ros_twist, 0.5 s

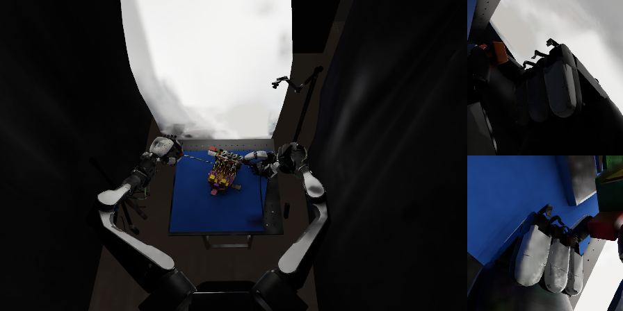R 533 -88 82, 56 83 -1, 10 -6 99, 24, tips 47 99 66, 49 47 72, 27 75 4, 40 74 -11, 54 71 -26. L 561 218 96, 4 -88 -48, 84 -23 49, 10, tips 31 -92 69, 27 -57 71, 13 -73 13, 26 -76 -3, 41 -77 -14. Camera -139 -24 1206, 53 0 -85, 0 -100 0

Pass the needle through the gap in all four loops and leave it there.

right_twist: {linear: {x: -0.001, y: 0.000, z: 0.001}, angular: {x: -0.03, y: -0.10, z: -0.02}}
right_gripper: {position: 0.000}
right_thumb: {thumb_x: 0.000, thumb_y: 0.000, thumb_z: 0.000}
right_index: {index_x: 0.000, index_y: 0.000, index_z: 0.000}
right_middle: {middle_x: 0.000, middle_y: 0.000, middle_z: 0.000}
right_ring: {ring_x: 0.000, ring_y: 0.000, ring_z: 0.000}
right_little: {little_x: 0.000, little_y: 0.000, little_z: 0.000}
left_twist: {linear: {x: 0.000, y: 0.000, z: 0.000}, angular: {x: 0.00, y: 0.00, z: 0.00}}
left_gripper: {position: 0.000}
left_thumb: {thumb_x: 0.000, thumb_y: 0.000, thumb_z: 0.000}
left_index: {index_x: 0.000, index_y: 0.000, index_z: 0.000}
left_middle: {middle_x: 0.000, middle_y: 0.000, middle_z: 0.000}
left_ring: {ring_x: 0.000, ring_y: 0.000, ring_z: 0.000}
left_little: {little_x: 0.000, little_y: 0.000, little_z: 0.000}
